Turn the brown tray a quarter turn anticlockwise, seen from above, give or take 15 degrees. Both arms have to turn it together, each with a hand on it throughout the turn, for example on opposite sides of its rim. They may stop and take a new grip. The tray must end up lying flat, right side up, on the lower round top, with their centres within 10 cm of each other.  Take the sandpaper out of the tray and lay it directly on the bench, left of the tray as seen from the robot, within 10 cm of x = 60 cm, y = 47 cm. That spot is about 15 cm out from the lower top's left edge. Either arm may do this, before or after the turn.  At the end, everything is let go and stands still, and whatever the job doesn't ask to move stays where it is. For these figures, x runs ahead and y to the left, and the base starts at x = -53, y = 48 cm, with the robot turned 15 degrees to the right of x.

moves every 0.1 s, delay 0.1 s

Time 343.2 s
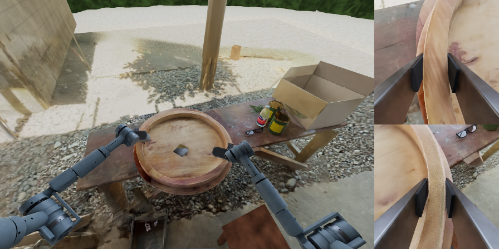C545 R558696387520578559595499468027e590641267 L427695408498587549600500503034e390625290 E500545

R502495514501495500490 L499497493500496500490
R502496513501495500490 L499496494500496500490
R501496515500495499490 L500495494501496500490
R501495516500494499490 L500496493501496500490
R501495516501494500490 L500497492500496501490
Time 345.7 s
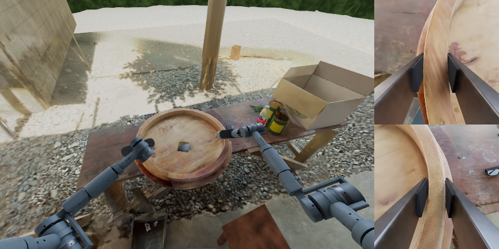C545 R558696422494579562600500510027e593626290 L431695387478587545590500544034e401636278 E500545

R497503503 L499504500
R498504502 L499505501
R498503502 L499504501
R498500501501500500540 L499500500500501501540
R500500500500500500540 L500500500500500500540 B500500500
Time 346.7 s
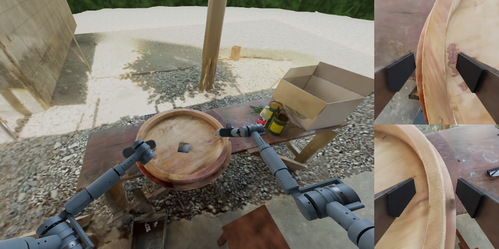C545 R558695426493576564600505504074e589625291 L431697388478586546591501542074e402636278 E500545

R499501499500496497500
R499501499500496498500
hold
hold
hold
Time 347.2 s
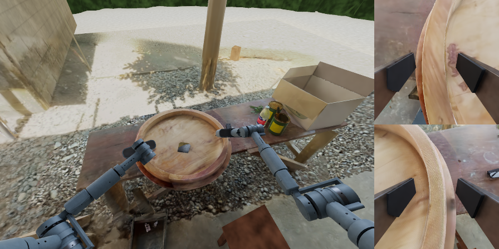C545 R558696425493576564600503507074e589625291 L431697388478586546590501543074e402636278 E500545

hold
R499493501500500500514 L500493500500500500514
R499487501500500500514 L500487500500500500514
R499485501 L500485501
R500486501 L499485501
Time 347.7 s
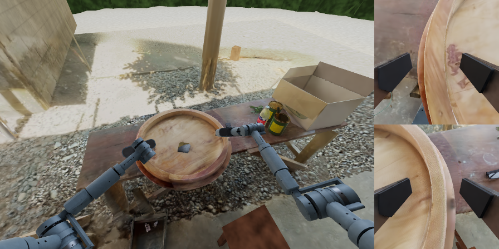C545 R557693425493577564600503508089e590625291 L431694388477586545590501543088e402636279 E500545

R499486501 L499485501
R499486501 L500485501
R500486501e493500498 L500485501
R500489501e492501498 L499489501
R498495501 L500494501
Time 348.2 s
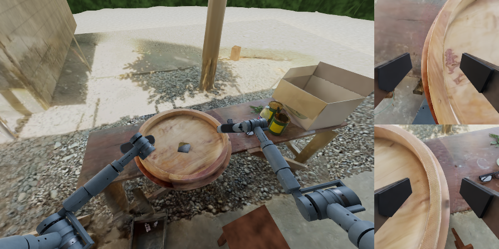C545 R558686425493577564600503507089e589625290 L431687388477586545590501543088e402635280 E500545

R498498501 L500497500
hold
hold
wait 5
R502497497e501502498
R506494489499502500500e504507492
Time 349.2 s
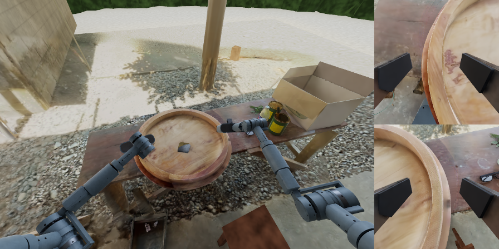C545 R558686425493577564600503507089e589626289 L431686388478586546590501543088e402635280 E500545

R512489478497504500500e508512486
R518484469497505499500e511516480
R523482462497506499500e512518475
R525481458497506499500e512518474
R525482460497507499500e512515476
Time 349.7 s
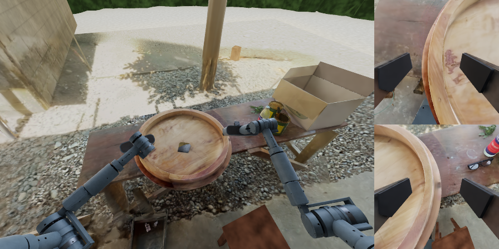C545 R568678407500581559600502498089e594634280 L431686388478586546590501543088e402635280 E500545

R521486466498506499500e509511481
R513490479500503499500e506507487
R504496492e502502495
R500498500
hold
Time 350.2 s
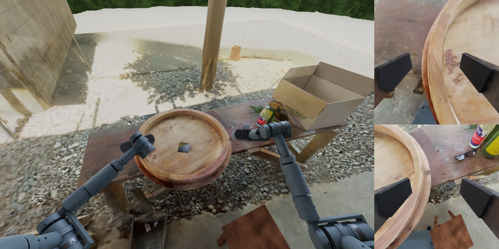C545 R574674397504582557600500492089e597638272 L431686388478586546590501543088e402635280 E500545

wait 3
B499501495
B498502489
B496503484
B495504483
B495505480
B495505480
B495505479
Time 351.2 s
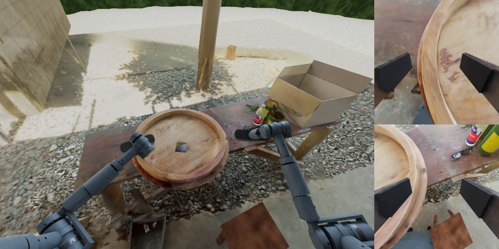C545 R575674396505582557600500491089e597638272 L432686388478586546591501542088e402635281 E500545

B495505479
B494505479
B494505479
B494505479
B495505479
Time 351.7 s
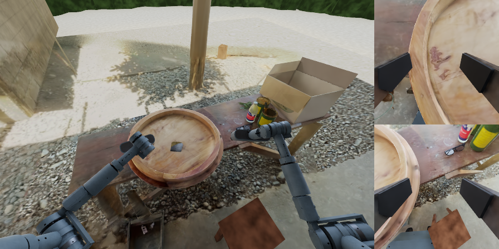C546 R578680398504582557600500492089e601644274 L436692390478586546590501543088e406640282 E500545

B495505480
B495505480
B495505480
B495505480
B495505479
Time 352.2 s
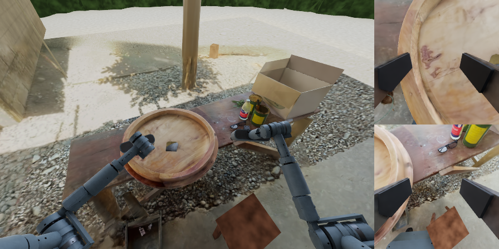C546 R578680398504582557600500492089e601644274 L436692390478586546590501543088e406640282 E500545

B494505479
B494505479
B494505479
B495505479
B495505479
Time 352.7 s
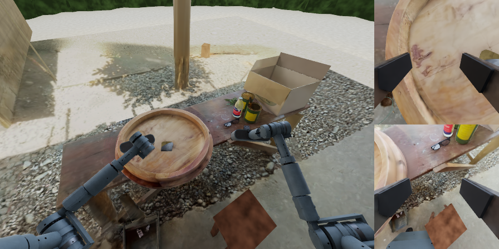C544 R575673402504582557600500492089e598637278 L433685394478586546590501543088e403633286 E500545

B495505479
B494505479
B494505480
B494505480
B495505479
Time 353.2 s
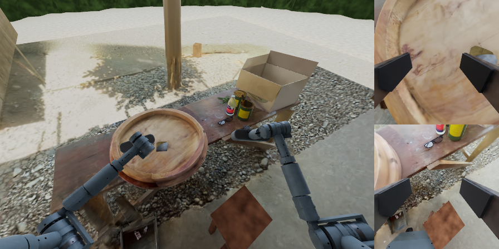C545 R578678392504582557600500492089e602642268 L435690383477586545590501543088e406638275 E500545

B495505479
B495505479
B494505479
B494505479
B494505480
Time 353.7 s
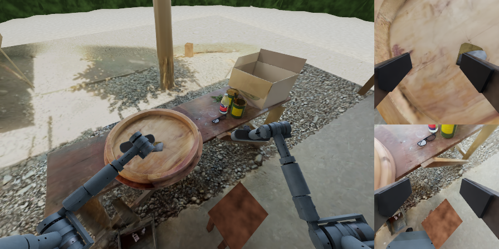C545 R574676396505582557600500491089e595640272 L431688389478586546591501542088e400637282 E500545

B494505480
B495505480
B495505479
B495505479
B494505479
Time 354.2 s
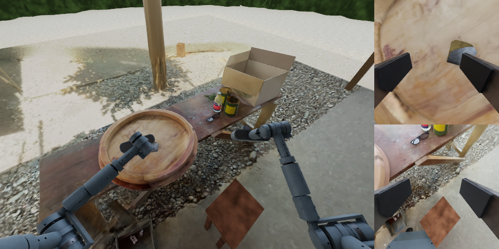C545 R576676403505582557600500491089e599640279 L433688394478586546591501542088e403636287 E500545

B494505479
B494505479
B494505480
B495504479
B495504479
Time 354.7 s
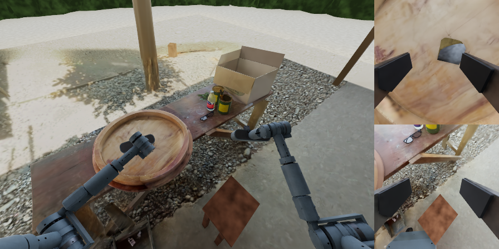C545 R576676403505582557600500491089e599640279 L433688394478586546591501542088e403636287 E500545

B495504479
B494505479
B494505479
B494505480
B494505480
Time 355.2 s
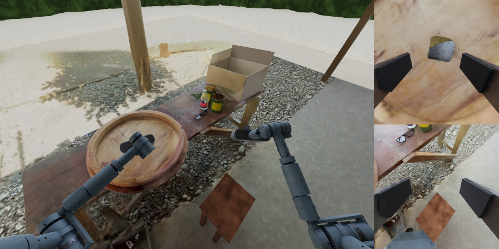C545 R575675397504582557600500492089e598639273 L432688387477586545590501543088e403636279 E500545

B495505480
B496503485
B497502490
hold
hold
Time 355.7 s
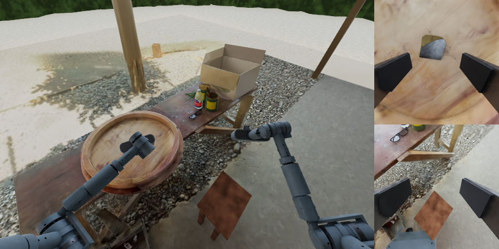C545 R574675397504582557600500493089e598639273 L432688387477586545590501543088e403636279 E500545

hold
hold
L498502503498501500500e500497504
L494508509494503500500e499489515
L489514515489505500500e498479526
L485514519486506499500e498471535
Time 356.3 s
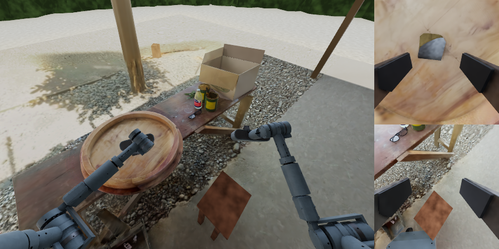C545 R574675397504582557600500493089e598639273 L430691389479589539592504540088e402632284 E500545

L483511520485505496500e498465537
L484504518486504493500e498462536
L488498514488503492500e498463531
L492494511491502493500e498469524
L496493507495501495500e499480514
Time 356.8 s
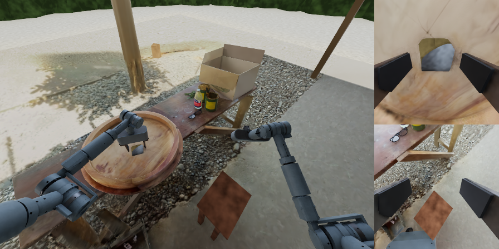C545 R574675397504582557600500493089e598639273 L423696397492598516595503530088e401616301 E500545

L498495504e499493504
L499498501
hold
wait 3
L501505501
L502511501501501500500
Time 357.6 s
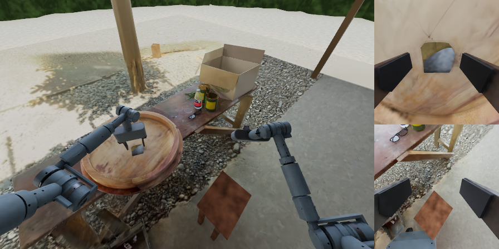C545 R574675397504582557600500493089e598639273 L421696398495599513596501529088e401611304 E500545

L502512500
L502512499
L501510499
L500507500
L500505500
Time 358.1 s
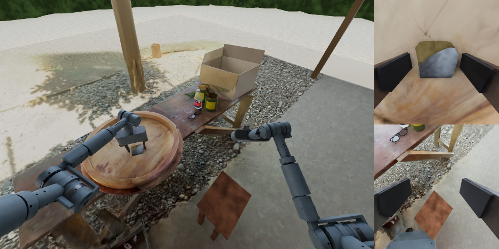C545 R574675397504582557600500493089e598639273 L422702398495599514596501529088e402611304 E500545

L500504501
L500503501
L500503500
L500504500
L500504499
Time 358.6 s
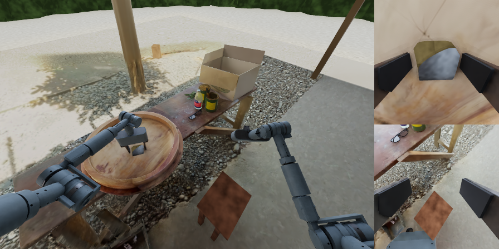C545 R574675398504582558600500493089e598639274 L422703399495599514596501527088e403611305 E500545

L500504499500499500495
L501503499500499500495
L501503499500499500495
R501502499 L501502499500499500495
R501501499 L501502499500498500495
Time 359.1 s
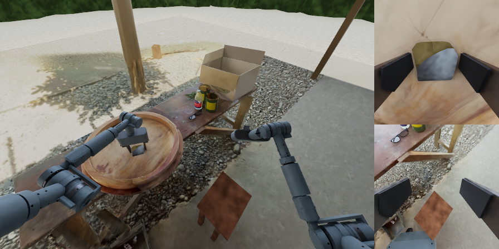C545 R574675398504582558600500493089e598639274 L423703400495599515596501527082e404611304 E500545

L500502498499499500495
L500502498499500500495
R501502499 L500502499500500500495
R501502499 L501503499500500500495
L501503499500500500495
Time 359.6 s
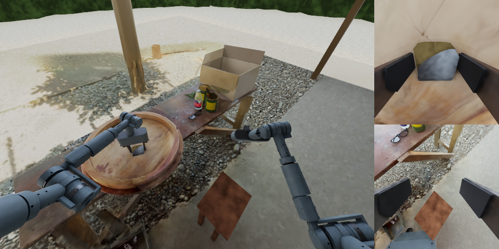C545 R574675398504582558600500493089e598639274 L423703400495599515596501528075e404611304 E500545

L500502499500500500495
L500502499499500500495e499498503
L501502499499500500495e499497503
L501502500500500500495
L501502500500500500495
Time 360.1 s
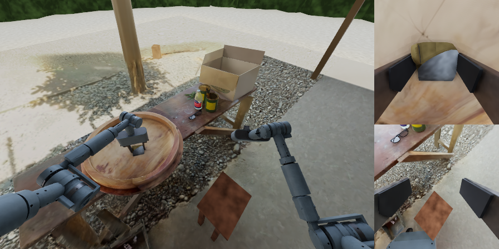C545 R574675398504582558600500493089e598639274 L423703399495599515596501528070e403611305 E500545

L501502499500500500495
L501502499500500500495
L500496499500500500508
L501490499
L501488500
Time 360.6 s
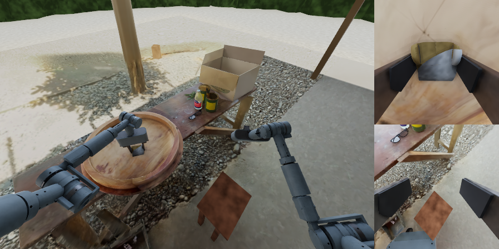C545 R574675398504582558600500493089e598639274 L423702398495599514596501528069e402611304 E500545

L501487501
L501487501
L501487501
L501492500
L501498501
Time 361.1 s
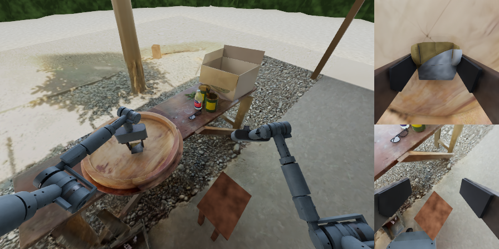C545 R574675398504582558600500493089e598639274 L423695399495599514596501528069e401612304 E500545

hold
hold
hold
hold
hold
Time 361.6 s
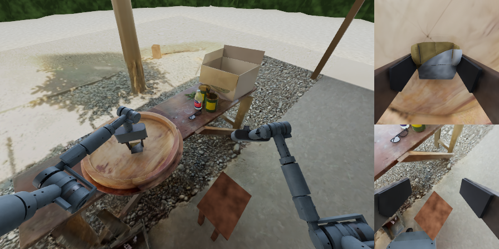C545 R574675398504582558600500493089e598639274 L423695399495599514596501528069e401612304 E500545

hold
hold
hold
hold
hold
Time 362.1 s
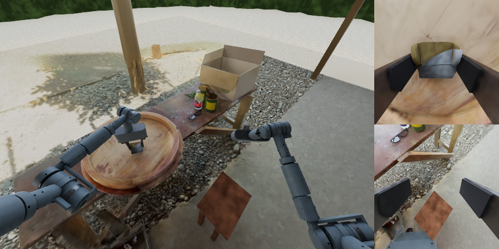C545 R574675398504582558600500493089e598639274 L423695399495599514596501528069e401612304 E500545

hold
hold
hold
hold
hold
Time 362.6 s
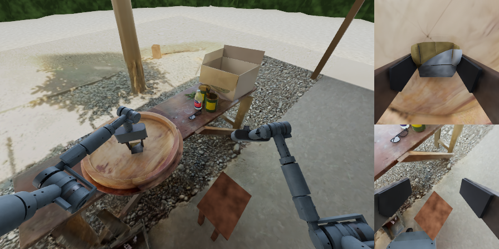C545 R574675398504582558600500493089e598639274 L423695399495599514596501528069e401612304 E500545

hold
hold
hold
hold
hold
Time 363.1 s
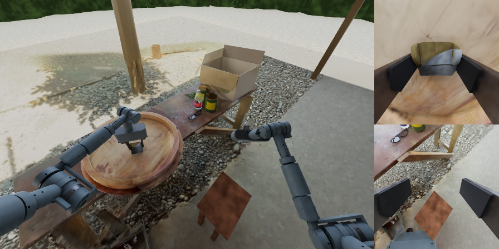C545 R574675398504582558600500493089e598639274 L423695399495599514596501528069e401612304 E500545

hold
hold
hold
hold
hold
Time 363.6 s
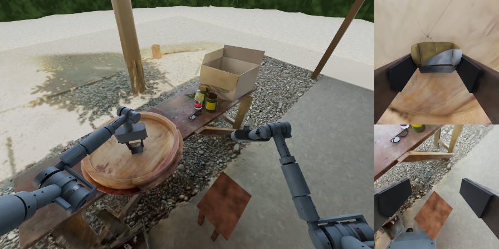C545 R574675398504582558600500493089e598639274 L423695399495599514596501528069e401612304 E500545

hold
hold
hold
hold
hold
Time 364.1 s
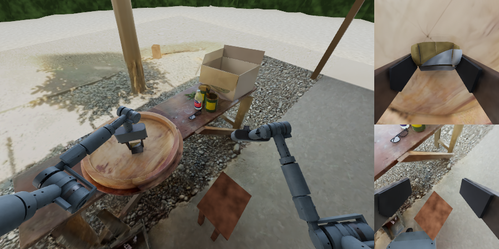C545 R574675398504582558600500493089e598639274 L423695399495599514596501528069e400612304 E500545

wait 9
L494501498499499500500e496503499
L479501492498495499500e486508494
L458499486498490497500e472515487
L438496479498486497500e460519479
L423492472498484498500e452519474
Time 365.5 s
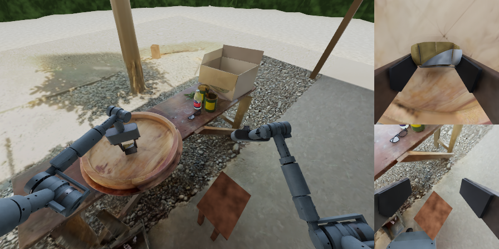C545 R574675398504582558600500493089e598639274 L410694394496599512592499538069e392615300 E500545

L413485467499483499500e448517469
L408477463499482500500e448514466
L411472460500483501500e450509465
L420469461501486503500e454505465
L432469463501489504500e461502469
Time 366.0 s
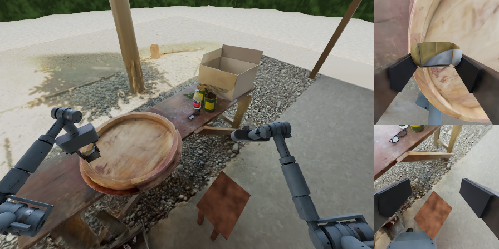C545 R574675398504582558600501493089e598639274 L364681374494599509575499566069e367622283 E500545

L449474471502491503500e471500476
L471485483501495502500e483500485
L489495493e494500495
L498500499
hold
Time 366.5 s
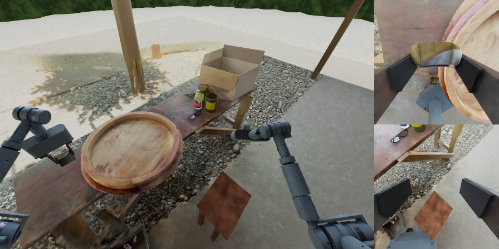C545 R574675398504582558600501493089e598639274 L346671364488599509568501573069e355623273 E500545

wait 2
L495514497500498500500e499505493
L479547487500493499500e498513479
L460581471499488499500e496520464
L450595455499486500500e495521456
L451585449498487501500e495518457
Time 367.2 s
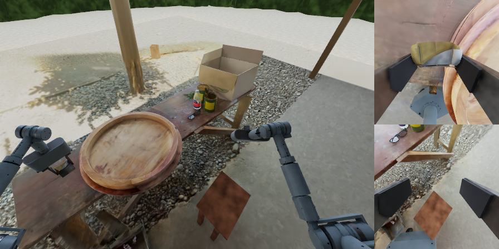C545 R574675398504582558600501493089e598639274 L335695357489599510558499581069e354627265 E500545

L466557459498491501500e497510472
L486523480499497500500e499504488
L497505494
hold
hold
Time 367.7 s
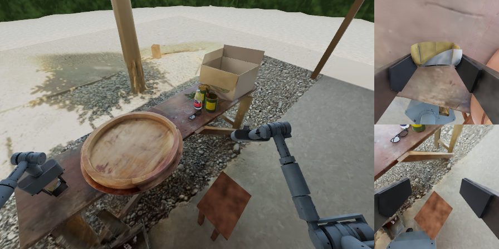C545 R574675398504582558600501493089e598639274 L323715344487599506549501587069e353632254 E500545

hold
L495504502
L491508504
L490508504
L490507504499500501500
L490507504
L494505503
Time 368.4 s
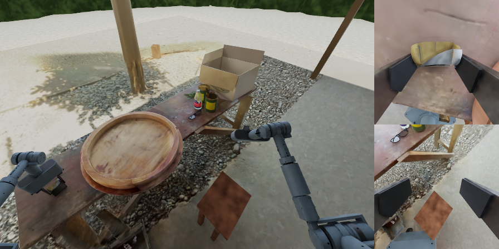C545 R574675398504582558600501493089e598639274 L318719346487599506549501587069e353630257 E500545

L496505502
L495508502
L495508502
L496507501
L497506501
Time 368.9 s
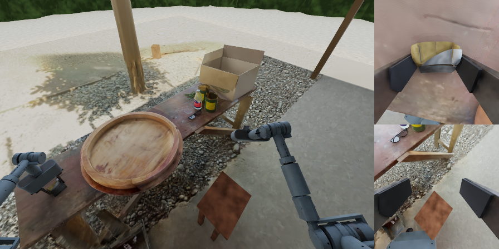C545 R574675398504582558600501493089e598639274 L315721347486599506549501587069e353629260 E500545

L497506501
L497504501
L498504501
L499505501
L499505500
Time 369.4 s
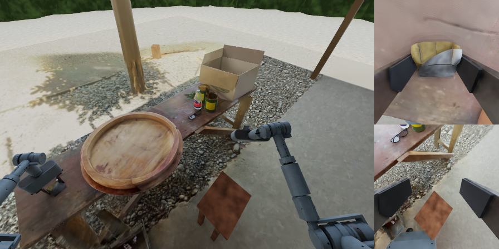C545 R574675398504582558600501493089e598639274 L313724348486599506549502587069e353628262 E500545

L499504500
L499504500
L499504500
L499502500
L500501499499500500520
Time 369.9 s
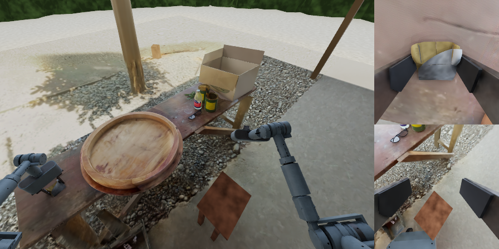C545 R574675398504582558600501493089e598639274 L313725348486599506549502587069e353627263 E500545

L500501500500500500520
L500501500500500500506
hold
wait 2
L500494500
L500489500
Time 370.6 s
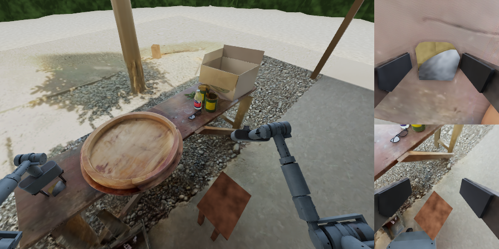C545 R574675398504582558600501493089e598639274 L313725348486599506550502587089e353627264 E500545

L500493500
hold
hold
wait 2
L500497499e499501498
L503486498500499499500e496501493
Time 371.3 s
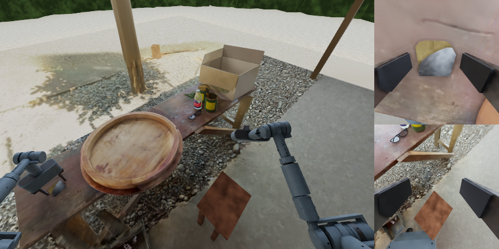C545 R574675398504582558600501493089e598639274 L314722349486599506550502587089e352627262 E500545

L507473496e493502487
L509463493e491503482
L511458489e490502480
L512457486e490502479
L512460484e491501481
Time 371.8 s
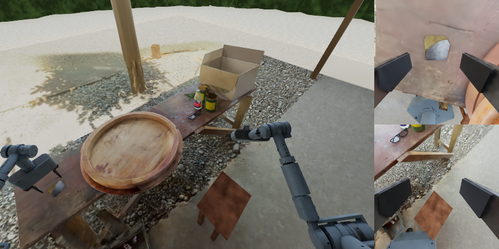C545 R574675398504582558600501493089e598639274 L319704345487599506549501587089e349628256 E500545

L510468486500501501500e493501485
L505481491e496500490
L502495496e498500496
hold
hold
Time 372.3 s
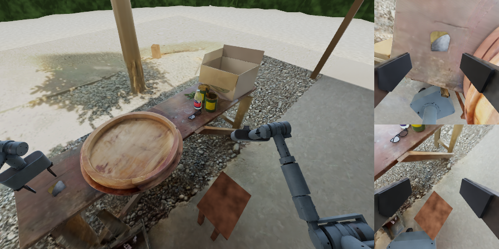C545 R574675398504582558600501493089e598639274 L322693340487599506549502587089e346628250 E500545

hold
hold
hold
hold
hold
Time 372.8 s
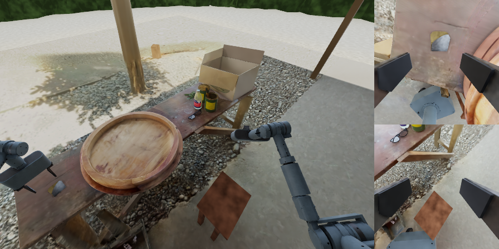C545 R574675398504582558600501493089e598639274 L322693340487599506549502587089e346628250 E500545

hold
hold
hold
hold
hold
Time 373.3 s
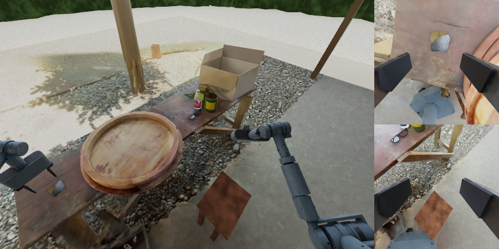C545 R574675398504582558600501493089e598639274 L322693340487599506549502587089e346628250 E500545

hold
hold
